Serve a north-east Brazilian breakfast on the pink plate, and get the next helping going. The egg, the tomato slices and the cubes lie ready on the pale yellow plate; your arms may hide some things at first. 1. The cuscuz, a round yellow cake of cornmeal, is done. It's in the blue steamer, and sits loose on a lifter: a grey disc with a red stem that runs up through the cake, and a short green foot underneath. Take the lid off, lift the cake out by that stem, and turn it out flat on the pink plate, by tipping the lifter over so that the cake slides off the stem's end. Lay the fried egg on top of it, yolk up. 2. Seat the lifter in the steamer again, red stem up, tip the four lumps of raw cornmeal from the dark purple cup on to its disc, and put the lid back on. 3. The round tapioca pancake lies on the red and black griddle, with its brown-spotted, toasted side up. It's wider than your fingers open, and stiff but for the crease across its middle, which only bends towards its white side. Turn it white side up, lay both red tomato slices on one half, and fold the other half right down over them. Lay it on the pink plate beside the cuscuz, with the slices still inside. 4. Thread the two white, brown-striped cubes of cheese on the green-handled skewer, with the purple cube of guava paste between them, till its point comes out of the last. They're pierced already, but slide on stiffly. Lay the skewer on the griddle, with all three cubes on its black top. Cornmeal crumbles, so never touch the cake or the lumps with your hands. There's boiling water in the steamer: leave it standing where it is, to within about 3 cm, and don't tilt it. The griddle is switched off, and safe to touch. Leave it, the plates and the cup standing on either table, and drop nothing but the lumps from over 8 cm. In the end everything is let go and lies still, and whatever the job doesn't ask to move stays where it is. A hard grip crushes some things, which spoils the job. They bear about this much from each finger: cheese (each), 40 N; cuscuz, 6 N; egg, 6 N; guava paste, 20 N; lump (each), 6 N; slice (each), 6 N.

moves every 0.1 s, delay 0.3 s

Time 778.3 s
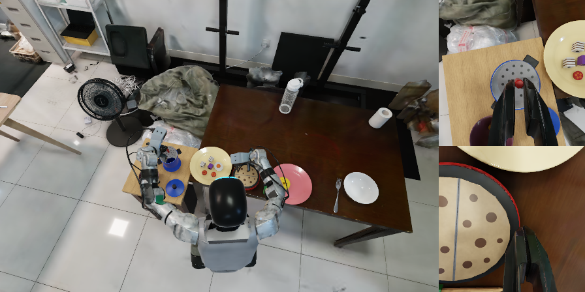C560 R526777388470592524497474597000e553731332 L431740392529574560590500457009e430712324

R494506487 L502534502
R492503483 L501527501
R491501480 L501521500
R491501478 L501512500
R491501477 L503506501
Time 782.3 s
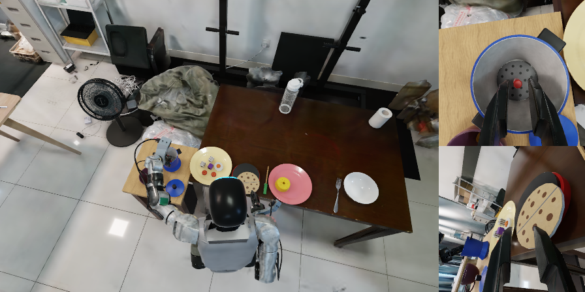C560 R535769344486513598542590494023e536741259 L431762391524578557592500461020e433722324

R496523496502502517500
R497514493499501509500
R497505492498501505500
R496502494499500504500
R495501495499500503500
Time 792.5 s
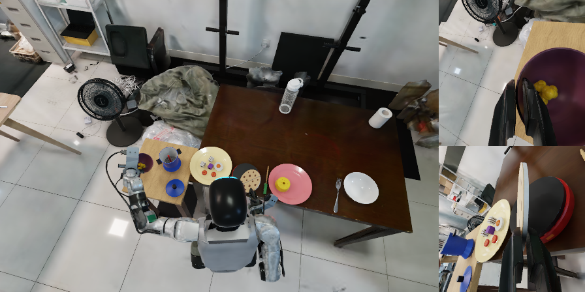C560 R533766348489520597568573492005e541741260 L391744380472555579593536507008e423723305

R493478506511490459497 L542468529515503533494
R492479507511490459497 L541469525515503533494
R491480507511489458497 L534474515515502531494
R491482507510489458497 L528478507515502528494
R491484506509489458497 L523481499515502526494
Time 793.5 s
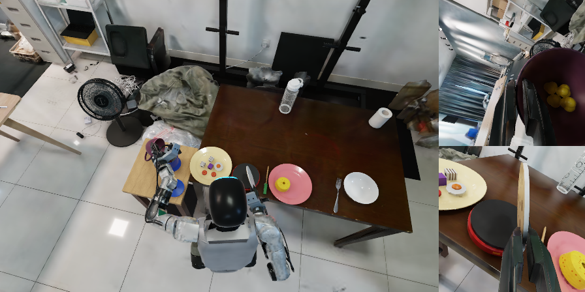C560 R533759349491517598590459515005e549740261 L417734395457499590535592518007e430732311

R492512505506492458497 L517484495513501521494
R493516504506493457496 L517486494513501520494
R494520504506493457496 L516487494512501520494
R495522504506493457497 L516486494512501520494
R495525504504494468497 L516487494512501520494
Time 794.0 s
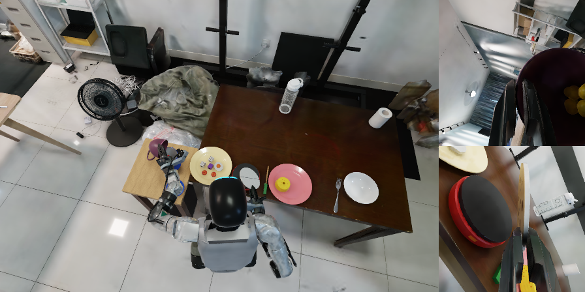C560 R533763350491513599547413516005e552741264 L425733393463477590508596528007e433736310

R495526504503496479496 L517488494512501519494
R496517504501498491497 L511486496510501513494
R497507504500499496497 L506486499507501507494
R497498506 L502485500506501504494
R496496507 L501486501505501502494
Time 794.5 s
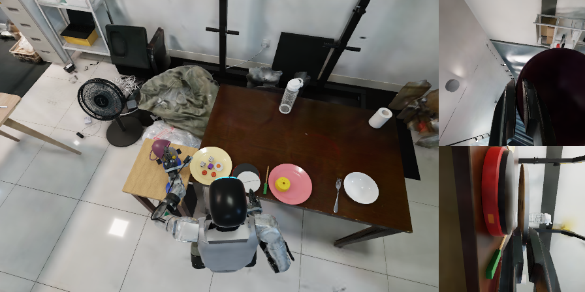C560 R532775349489510599501401510005e551745268 L432734391473460588484592537007e435738310

R496496507 L501485501505501502494
R496496507 L501486501505501501494
R497497505 L501488500504501501494
R498497503 L500492500503500501494
R499498502 L500495500
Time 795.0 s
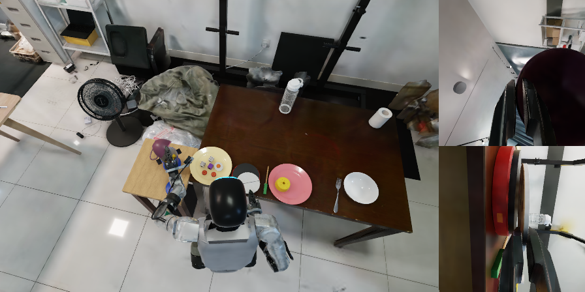C560 R532776349489511599498401511005e551745269 L433733390475457587480590539007e436739311

R499498501 L499497500
hold
hold
hold
hold
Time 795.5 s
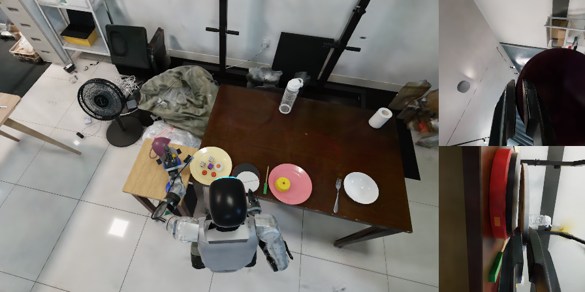C560 R531776350489511599498401511005e550746269 L433730390476454585479588542007e436738311

hold
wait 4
R501505500 L485495506495500486494
R501510500 L471490512489500472494
R501510500 L461486515486500462494
R501507499 L460488515485500459494
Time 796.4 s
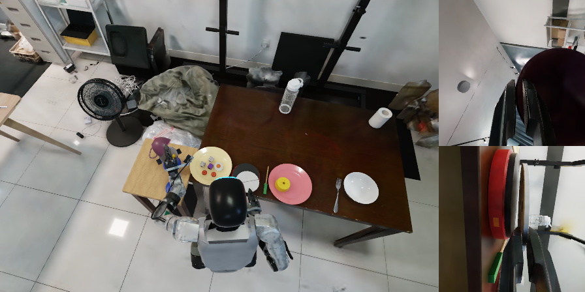C560 R531775350489510599498401510005e550746270 L432730391475455586480589541007e435737311

R501503499 L458492510486499458494
R501503499 L456495504486499458494
R501503499 L450504492486498458494
R501502499 L446509483487497458494
R501502499 L446515477487497458494
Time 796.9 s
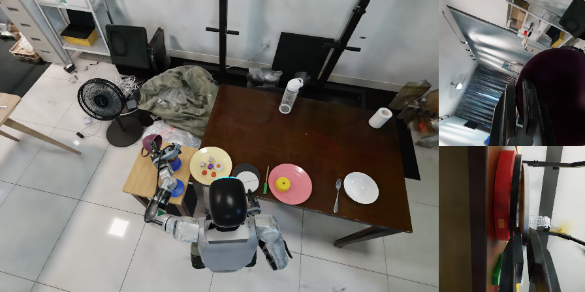C560 R531777351488510599497400509005e550746271 L415726395457491590528593523007e429730310

L448518475488497457494
L461527475489497457494
L472536474489497457494
L491552473488497457494
L502561472488497458494
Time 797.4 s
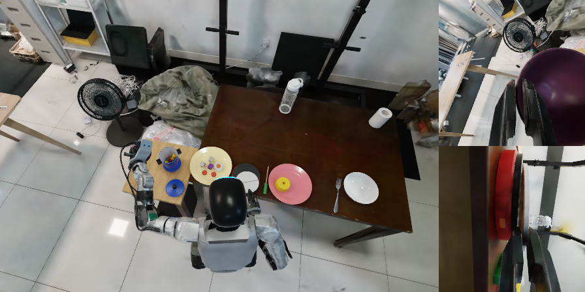C560 R531777350489510599498401510005e550746271 L393731386460534585576564510007e423723306

L513566473489498459494
L517569474489498460494
L513561481492498472494
L508553488495499483494
L505538494498500492494
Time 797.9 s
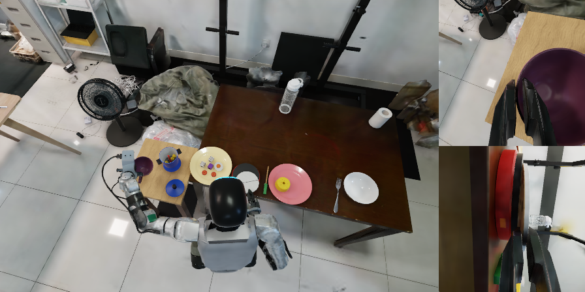C560 R531777350489510599498401510005e550746271 L391754375487564575599510509007e423723305

L501529496
L500516497
L501509498
L501504498500501500518
L501504498499501500518
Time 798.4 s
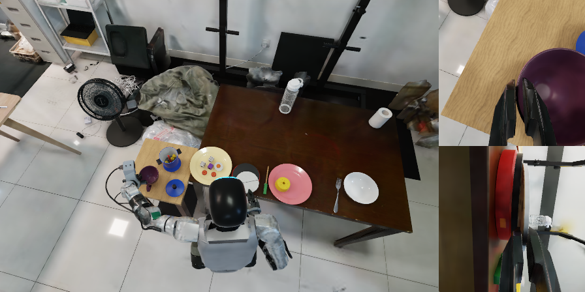C560 R531777350489510599498401510005e550746271 L394772371499569572599489512007e426727308

L502504498499501500514
L502505497
L502502499
hold
hold
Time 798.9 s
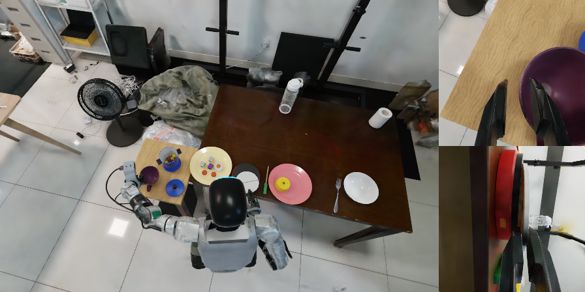C560 R531777350489510599498401510005e550746271 L394773371499569572599490511023e426727309

hold
hold
hold
hold
L500488496
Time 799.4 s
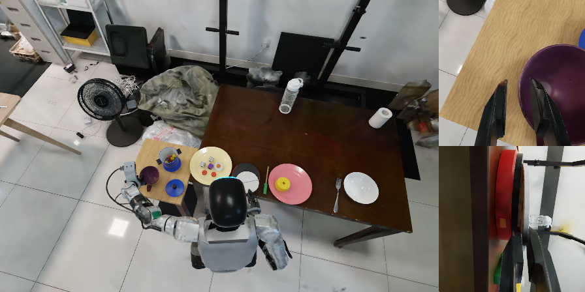C560 R531777350489510599498401510005e550746271 L394773371500569572599490510023e426727308

L500476493
L505467491502503500500
L510463492504505501500
L522469488506511502521
L530472486508515503521
L539475483510520504512
L544475483512522505500
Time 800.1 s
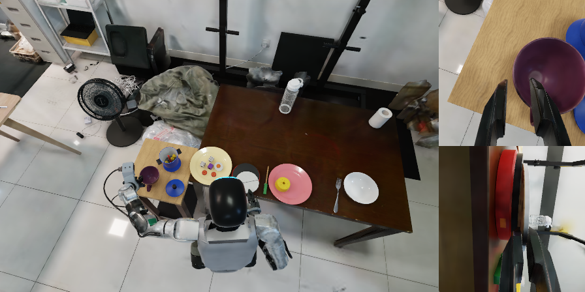C560 R531777350489510599498401510005e550746271 L396766365503570571599490506028e423726299

L552486481512523504500
L557496480511523504500
L559513479508520503500
L558525479505518504500
L537520486502511504500
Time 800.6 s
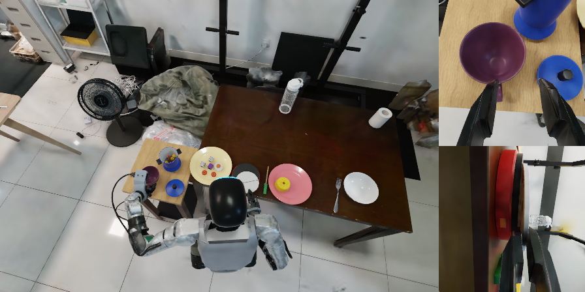C560 R531777350489510599498401510005e550746271 L415762355522564573597494476043e423727282

L516509494501505503500
hold
L496500499
L496500499
L496500499
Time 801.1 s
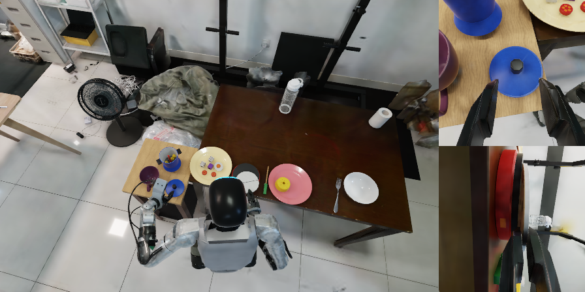C560 R531777350489510599498401510005e550746271 L434769350535561571590497457043e428732274

L496500499
L497499499
L498499500
hold
hold
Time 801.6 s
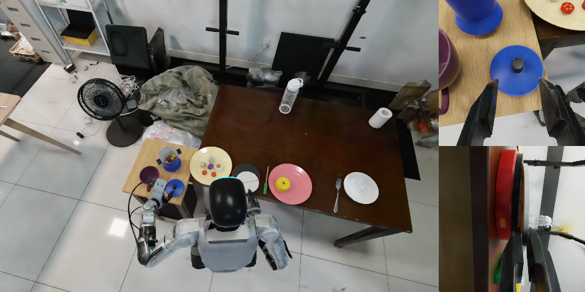C560 R531777350489510599498401510005e550746271 L433769349534561571591498458043e428732274

hold
L505511508
L510522516
L512530518
L512531515
L509526511
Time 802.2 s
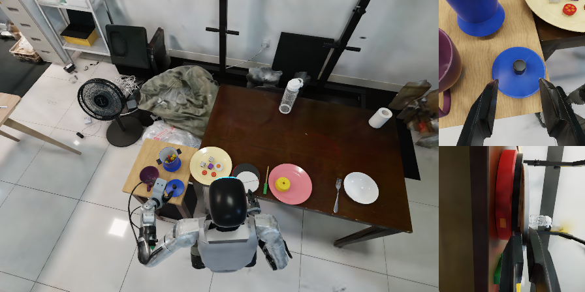C560 R531777350489510599498401510005e550746271 L433770351534560572591499458043e429733275

L508520509
L505512504499501501460
L503506502499501501460
L502502500500501500471
L502502500500501500482
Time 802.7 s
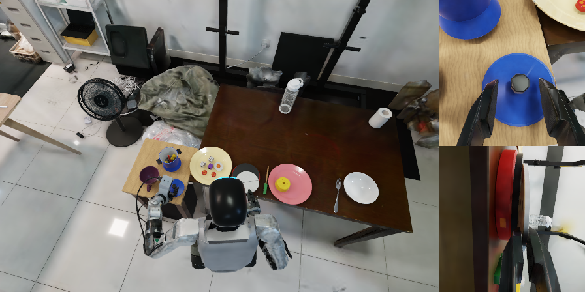C560 R531777350489510599498401510005e550746271 L437780358533561572591499459037e431739282

L502501501500501500482
L502502500499501500482
L501502500
hold
hold
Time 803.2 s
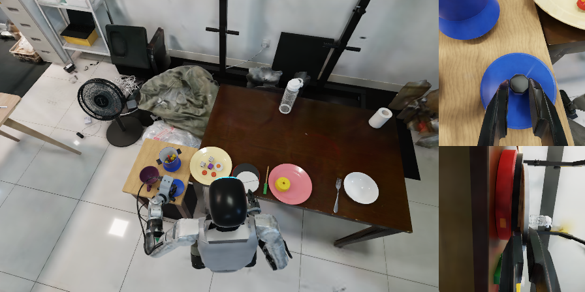C560 R531778350489510599498401510005e550746271 L437780358534561572591499458020e431739283

hold
hold
L500481499
L500460499
L501443501501499499490
L502435507504498499490
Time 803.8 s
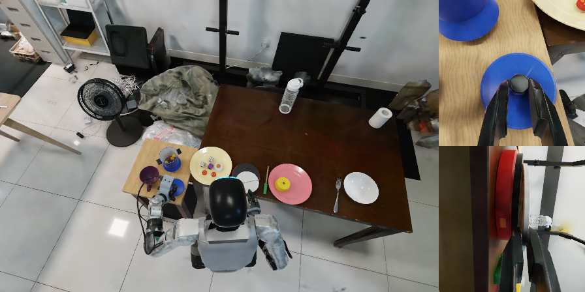C560 R531778350489510599498401510005e550746271 L437780358534562571591499458020e430738283

L502440506503495499490
L500444506503493500490
L500449509503492499490
L498453511502492500490
L496466521501490500490
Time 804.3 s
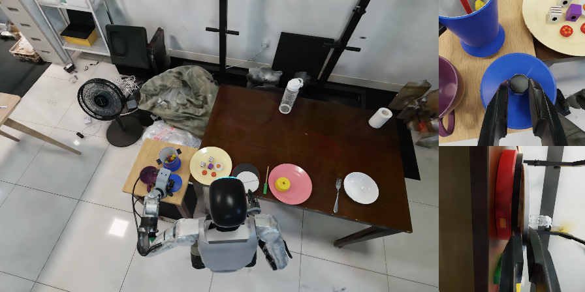C560 R531778350489510599498401510005e550746271 L437760359531563571592499461020e426732284

L493478529500489500490
L494491521500492500490
L496501508498496500490
L498501501
L500497502
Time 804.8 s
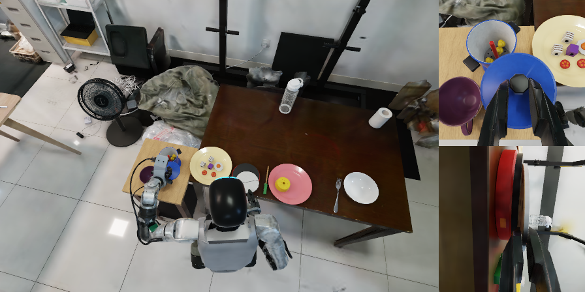C560 R531778350489510599498401510005e550746271 L436744367521561576596500473020e424731296

L500495503
L500494503
L500495503
L500495503
L499497502
L499498501
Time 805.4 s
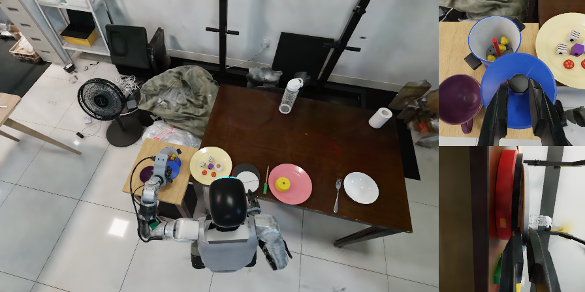C560 R531778350489510599498401510005e550746271 L435746368520563575597499475020e425731298

hold
hold
hold
L497501514
L495502529
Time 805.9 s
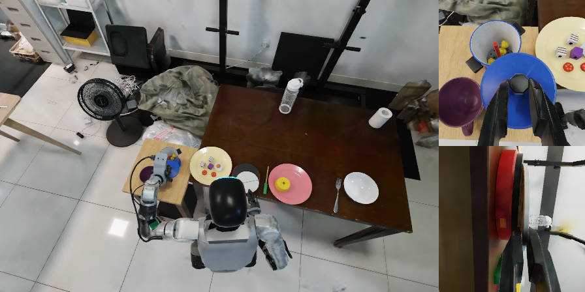C560 R531778350489510599498401510005e550746271 L435744369520562576597500475020e425730299

L494505540
L493509540
L492511538
L492510536
L493514526
L496517518
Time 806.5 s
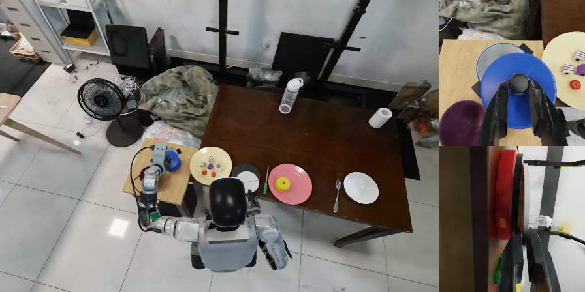C560 R531778350489510599498401510005e550746271 L434744382521561577597499475020e425726308

L499519508
L501515505
L503511502
L503510502
L503506502
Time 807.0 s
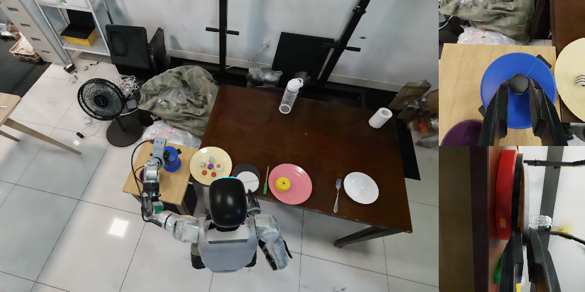C560 R531778350489510599498401510005e550746271 L431750391519563576597499476020e428724315

L503503501
L503502500500501500524
L503502500500501500524
L503501500500501500519
L503501500
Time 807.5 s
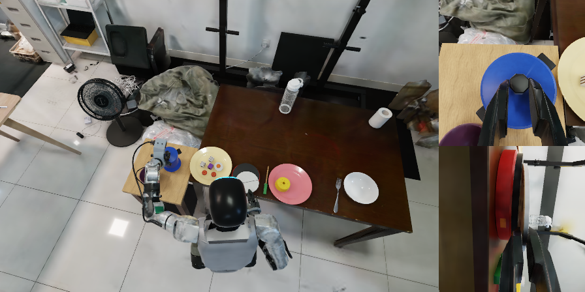C560 R531778350489510599498401510005e550746271 L431752392519562576597500476021e428726315

L503500500
L502500500
hold
hold
hold
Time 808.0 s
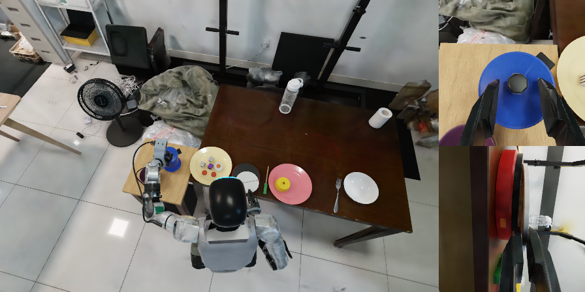C560 R531778350489510599498401510005e550746271 L431753392520562576597500475041e428726314

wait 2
L499486493
L498472486
L510475477500501499500
L523487473500503499500
L539502469500505498500
L545508468500506499500
L553517467500507499500
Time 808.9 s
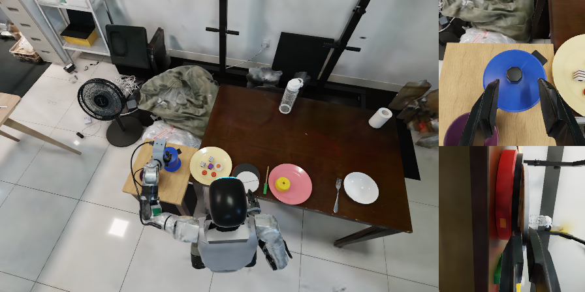C560 R531778350489510599498401510005e550746271 L432747386519563576597500475041e427726311

L556522467501507500500
L560530470500507500500
L560534474500507501500
L562540479500508502500e521521486
L562544483500508502500e520517487
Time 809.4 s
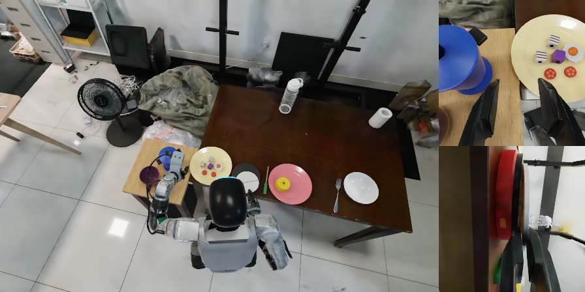C560 R531778350489510599498401510005e550746271 L454755373528562573594497467041e433738305

L556541492500507500500
L547539500499505500500
L526526502499503501500
L514514500
L505505498
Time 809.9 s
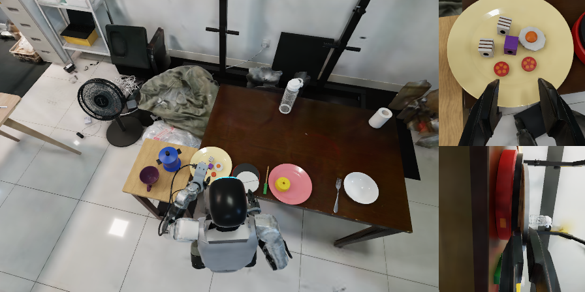C560 R531778350489510599498401510005e550746271 L479770367534562570591498458041e443748301

L505502498
L504501497
L504501497
L504501498
L503501498
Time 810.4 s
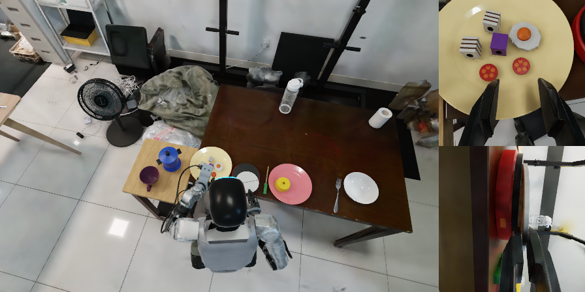C560 R531778350489510599498401510005e550746271 L483775369534563570590499457041e445749301

L502500499
hold
hold
L504509506495500503500
L508519513490500505500
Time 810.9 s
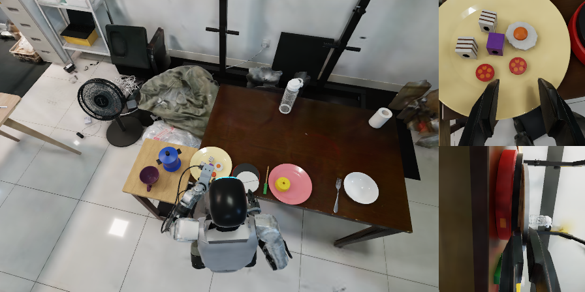C560 R531778350489510599498401510005e550746271 L484775368535563569590498456041e446749302

L508526516488500507500
L505528512488500507500
L502524509492500505500
L503519507496500502500
L501511505
L501503504
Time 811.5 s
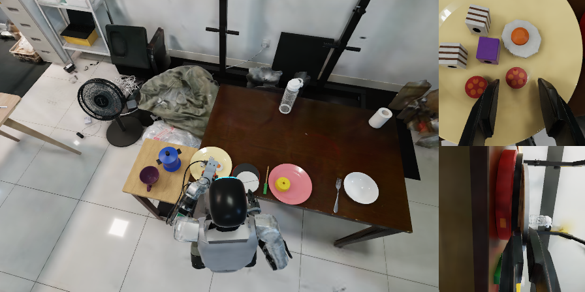C560 R531778350489510599498401510005e550746271 L487782374532572562590498456041e450748310

L500502501499500501495
L499502500499500501495
L499502499499500501495
L499502499499500501495
L499502499499500501495
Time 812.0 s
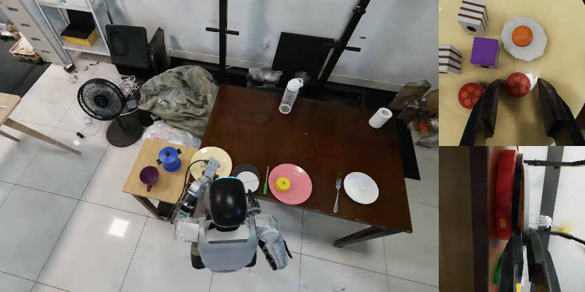C560 R531778350489510599498401510005e550746271 L488785376531573561590498456039e452747312

L500502499499500501495
L499502499499500501495
L499502499499500501495
L499502499499500500495
L499502499499500500495
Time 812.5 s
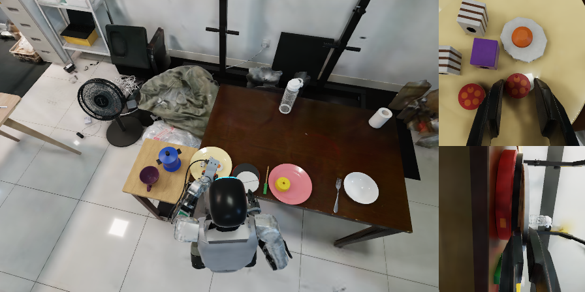C560 R531778350489510599498401510005e550746271 L488785376531573561590498456032e452747313

L499502499499500500495
L499502498
L499502498
L499502498
L499501499
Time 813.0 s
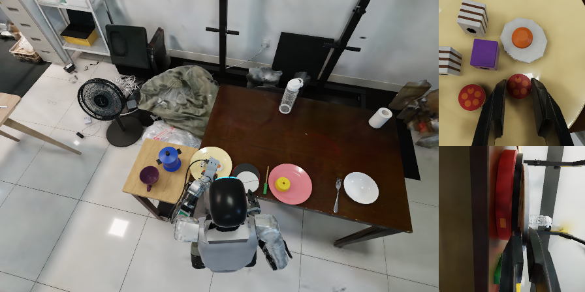C560 R531778350489510599498401510005e550746271 L488785376531573561590499456026e452747313

hold
L499502499
hold
L501485500505501498500
L502469499509501496500
L518461498509511494500
L536455502509520493500
L553465497505531495500
L565474491502538497500
L567484489500541499500
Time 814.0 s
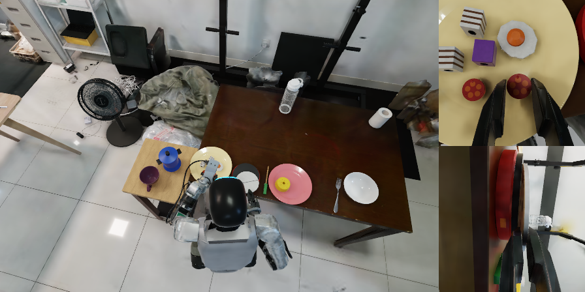C560 R531778350489510599498401510005e550746271 L489779374536571561587499450026e450746312

L564490489500540501500
L556495491502536502500
L552497491502533502500
L545498494503529501500
L540497496503525500500
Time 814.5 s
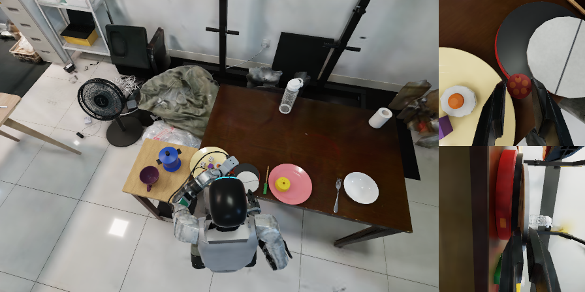C560 R531778350489510599498401510005e550746271 L514772370563571531548496412026e455737327

L525495500504516499500
L512493505504507499500
L508490504504503497500
L508488505504502497500
L509487504504503496500
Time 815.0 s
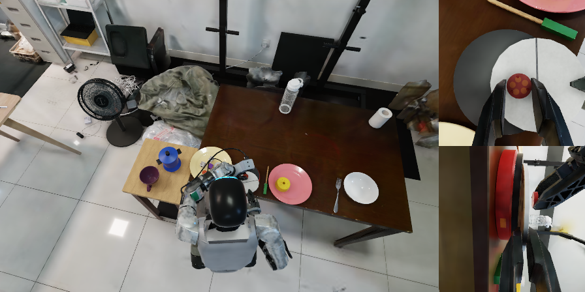C560 R531778350489510599498401510005e550746271 L529774367568573506514495401026e467729334

L509487504504502497500
L507490503503502497500
L504493502
L503496501
L501498501
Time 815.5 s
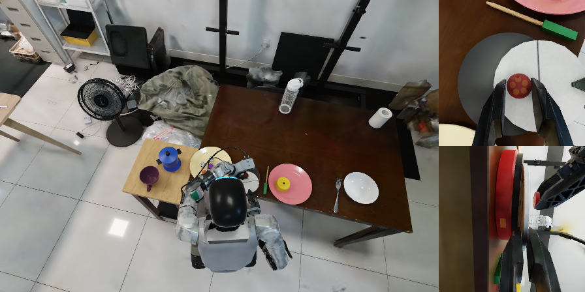C560 R531778350489510599498401510005e550746271 L530773368568573507513497401026e468729334

hold
hold
hold
L509505502
L517511504
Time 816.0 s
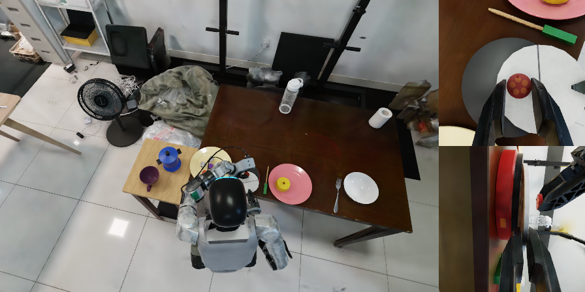C560 R531778350489510599498401510005e550746271 L530772368569572507512498401026e469728334

L514517504
L503520505
L497514503
L496509502
L499504499500500501509
L497505500500499502509
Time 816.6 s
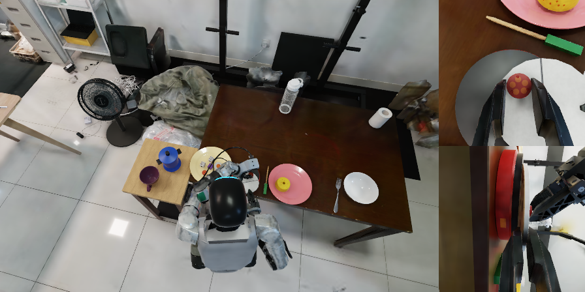C560 R531778350489510599498401510005e550746271 L536776369570571507512498401026e476728333

L498503499500500501506
L498503499
L499503498
L499503499
L499502499
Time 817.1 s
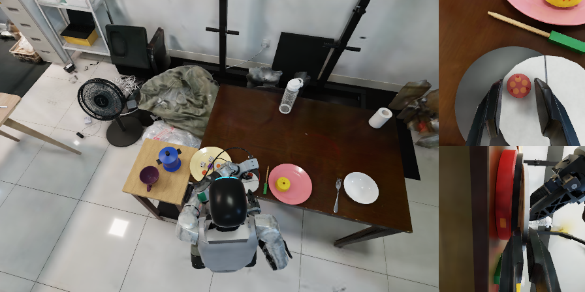C560 R531778350489510599498401510005e550746271 L536777370570571508512499401034e477728333

hold
hold
hold
hold
L497490500
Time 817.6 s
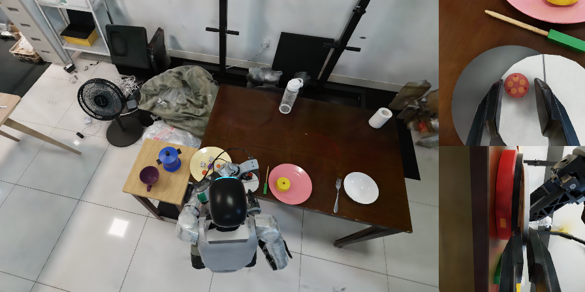C560 R531778350489510599498401510005e550746271 L536777369570571507512498401034e476728333

L494481500
L487476500500497500500
L485477498499494499500
L476483499499489499507
L469488500499485499507
L459491503499480499500
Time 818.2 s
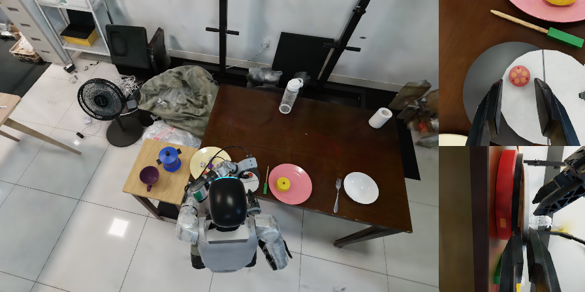C560 R531778350489510599498401510005e550746271 L532773370568572509514500401034e470728334

L455490504500478499500
L445490506500475499500
L437490507501473499500
L431493507501472500500
L430495506502473500500
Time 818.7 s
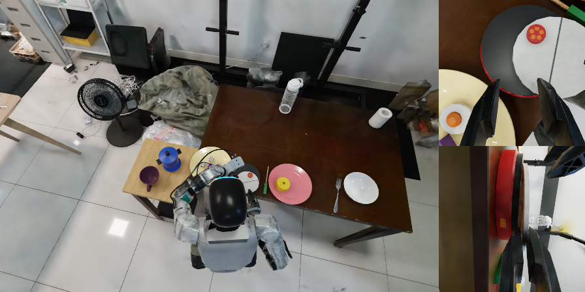C560 R531778350489510599498401510005e550746271 L514771369562574525540498408040e454733329

L428497507502475499500
L426499507502476499500
L446503511503481499500
L467507515503486499500
L485506513503493499500
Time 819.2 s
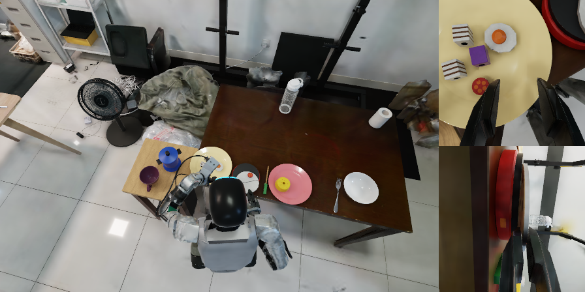C560 R531778350489510599498401510005e550746271 L483773369546576546572498431040e440738316

L489504508501496500500
L494501503
L495500502
L495499502
L495499502
